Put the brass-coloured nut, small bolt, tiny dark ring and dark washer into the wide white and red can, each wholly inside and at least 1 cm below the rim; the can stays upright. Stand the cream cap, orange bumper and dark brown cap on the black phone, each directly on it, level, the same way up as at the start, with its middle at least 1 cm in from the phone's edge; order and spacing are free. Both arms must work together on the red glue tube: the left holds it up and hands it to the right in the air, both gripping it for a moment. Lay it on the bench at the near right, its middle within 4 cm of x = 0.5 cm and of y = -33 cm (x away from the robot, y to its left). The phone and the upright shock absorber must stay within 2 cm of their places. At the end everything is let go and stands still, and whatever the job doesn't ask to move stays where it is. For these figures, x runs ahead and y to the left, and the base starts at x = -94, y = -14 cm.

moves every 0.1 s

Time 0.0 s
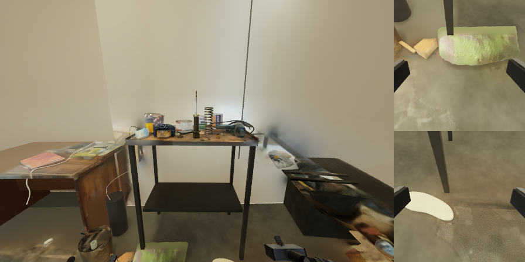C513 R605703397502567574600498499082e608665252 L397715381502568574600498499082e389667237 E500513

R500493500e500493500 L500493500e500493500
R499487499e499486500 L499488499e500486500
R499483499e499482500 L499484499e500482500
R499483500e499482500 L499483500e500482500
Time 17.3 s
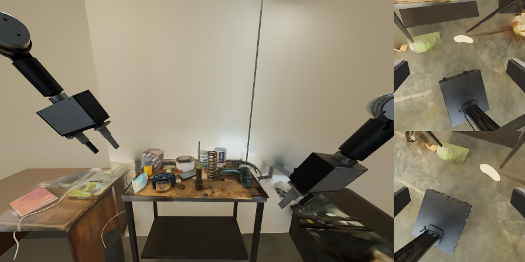C513 R564575329469591528592521533082e658501255 L425542352535589529592471474082e349486257 E500513

B519504500
B519504500
B519504500
B519503500
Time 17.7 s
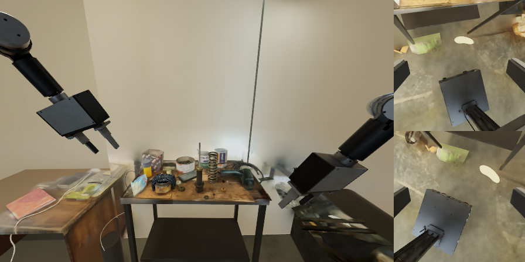C513 R569570335469591527591521535082e665497263 L430538356535589529593471476082e356482260 E500513

B519503500
B519503500
B519504500
B519504500
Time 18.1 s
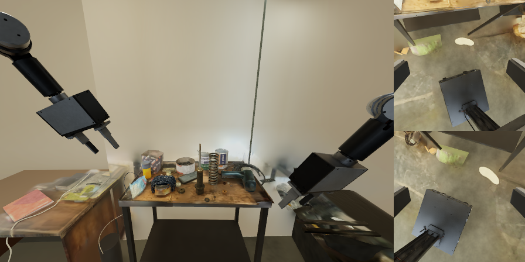C513 R568572331469591527592521534082e663498258 L429539352535589529593471476082e355484256 E500513

B519504500
B519503500
B519503500
B519503500
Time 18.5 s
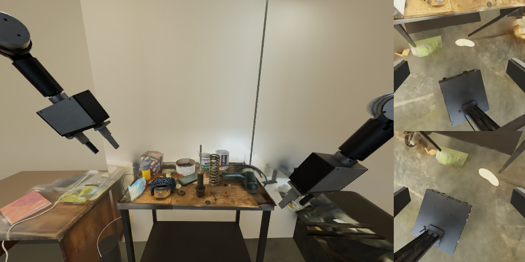C513 R567573330469591527592521534082e663499257 L428540351535589529593471476082e354484255 E500513

B519504500
B519504500
B519504500
B519504500
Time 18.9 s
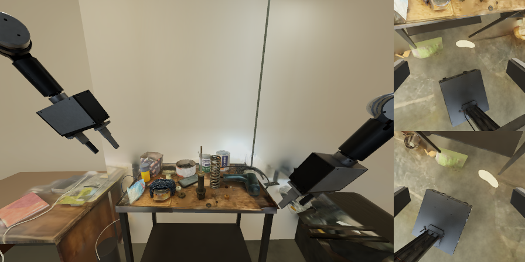C513 R567572334469591527591521535082e662498263 L427539355535589529593471476082e354483259 E500513

B519503500
B519503500
B519503500
B519504500
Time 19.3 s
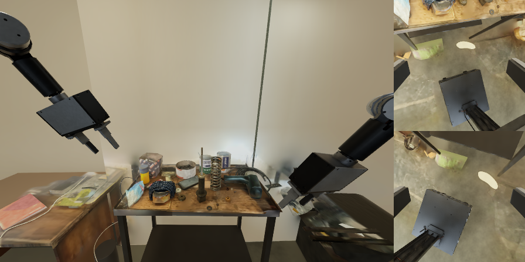C513 R567572335469591527592521534082e662498262 L427540356535589529593471476082e353484260 E500513

B519504500
B519504500
B519504500
B519503500
